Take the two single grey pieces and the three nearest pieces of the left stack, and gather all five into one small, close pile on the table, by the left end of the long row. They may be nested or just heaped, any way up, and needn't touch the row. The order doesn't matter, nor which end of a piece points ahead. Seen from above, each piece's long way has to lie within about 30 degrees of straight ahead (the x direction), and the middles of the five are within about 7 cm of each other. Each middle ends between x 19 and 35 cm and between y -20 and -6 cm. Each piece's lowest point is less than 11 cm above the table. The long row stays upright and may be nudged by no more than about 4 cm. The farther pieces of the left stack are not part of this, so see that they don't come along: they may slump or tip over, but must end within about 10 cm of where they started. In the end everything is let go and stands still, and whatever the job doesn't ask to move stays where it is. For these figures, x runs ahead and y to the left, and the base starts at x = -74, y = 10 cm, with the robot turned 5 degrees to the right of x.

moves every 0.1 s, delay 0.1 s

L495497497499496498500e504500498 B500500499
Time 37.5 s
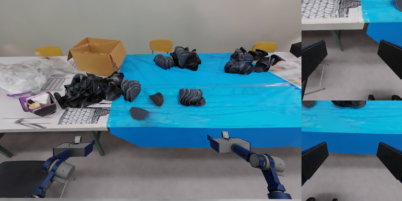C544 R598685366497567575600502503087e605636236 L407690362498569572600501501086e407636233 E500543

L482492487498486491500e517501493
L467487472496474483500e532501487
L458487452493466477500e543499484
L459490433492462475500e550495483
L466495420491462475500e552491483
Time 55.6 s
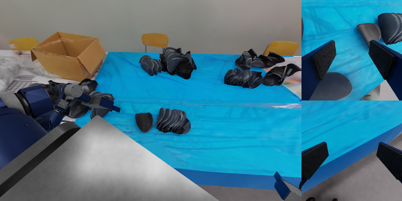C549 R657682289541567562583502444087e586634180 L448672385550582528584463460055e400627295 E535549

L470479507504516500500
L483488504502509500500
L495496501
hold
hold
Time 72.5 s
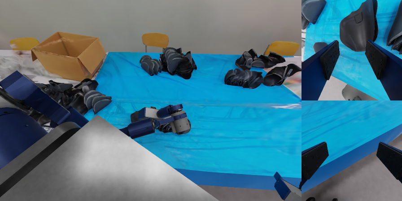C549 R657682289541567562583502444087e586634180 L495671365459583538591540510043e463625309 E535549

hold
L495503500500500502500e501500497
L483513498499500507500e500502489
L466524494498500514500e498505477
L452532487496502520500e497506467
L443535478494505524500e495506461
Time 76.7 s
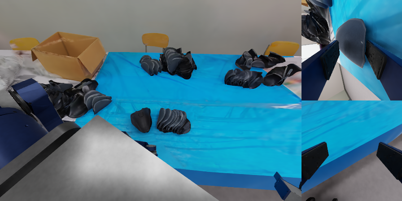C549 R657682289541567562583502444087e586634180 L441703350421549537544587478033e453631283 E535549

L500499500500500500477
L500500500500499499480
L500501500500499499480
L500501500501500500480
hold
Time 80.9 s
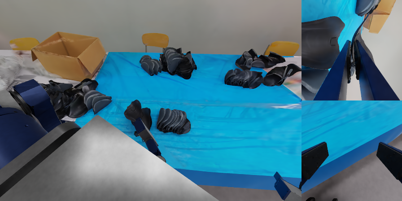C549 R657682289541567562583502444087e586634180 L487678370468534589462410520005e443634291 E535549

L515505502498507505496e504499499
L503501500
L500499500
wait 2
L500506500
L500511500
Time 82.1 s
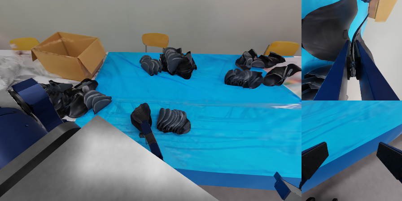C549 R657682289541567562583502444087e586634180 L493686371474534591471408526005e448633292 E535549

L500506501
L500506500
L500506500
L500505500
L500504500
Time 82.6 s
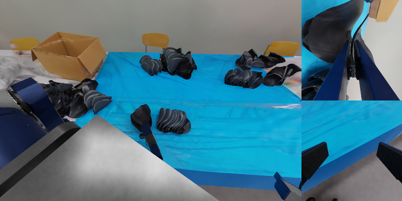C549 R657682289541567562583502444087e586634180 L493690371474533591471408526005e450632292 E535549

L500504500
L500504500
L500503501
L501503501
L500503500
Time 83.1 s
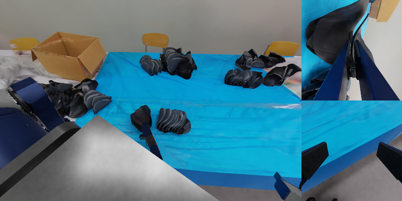C549 R657682289541567562583502444087e586634180 L493692371474533591471408526005e451632293 E535549

L500503500
L500504500
L500504500
L500503500
L500503500
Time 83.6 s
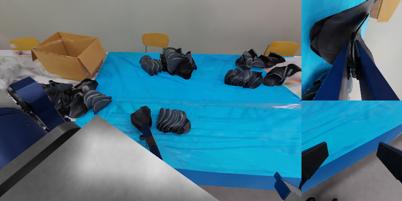C549 R657682289541567562583502444087e586634180 L493694371474533591471408526005e453632293 E535549

L500503501
hold
hold
hold
hold
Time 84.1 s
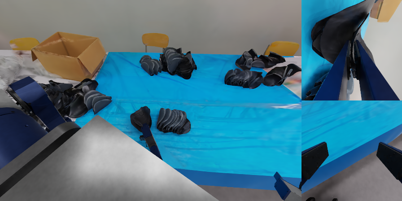C549 R657682289541567562583502444087e586634180 L493695371474533591471408526005e454631294 E535549

L501500500500500500528
L500500500500500500528
L500500500500500500513
hold
hold
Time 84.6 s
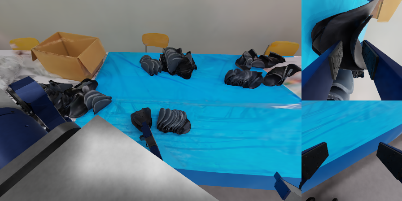C549 R657682289541567562583502444087e586634180 L493695371474533591471408526031e454631293 E535549

hold
L504489484
L509478469
L510472464500500500528
L509469466500500500528
L509468466500500500509
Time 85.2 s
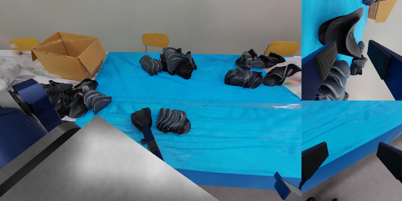C549 R657682289541567562583502444087e586634180 L496686360474533591471408525055e452632286 E535549

L508468467
L505482481
L501496494
hold
hold
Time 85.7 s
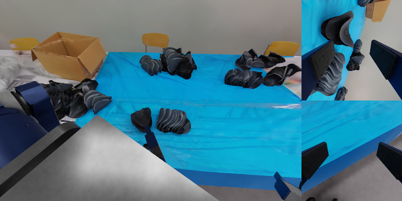C549 R657682289541567562583502444087e586634180 L499676350475533591470408525059e451632279 E535549

hold
hold
hold
hold
hold
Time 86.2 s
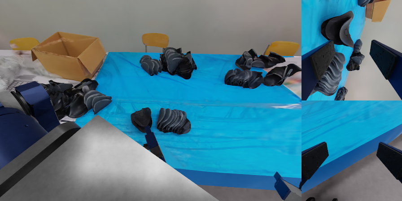C549 R657682289541567562583502444087e586634180 L499676350475533591470408525059e451632279 E535549

hold
hold
hold
hold
hold
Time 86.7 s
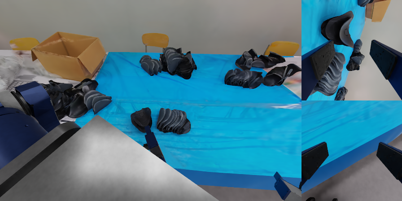C549 R657682289541567562583502444087e586634180 L499676350475533591470408525059e451632279 E535549

done
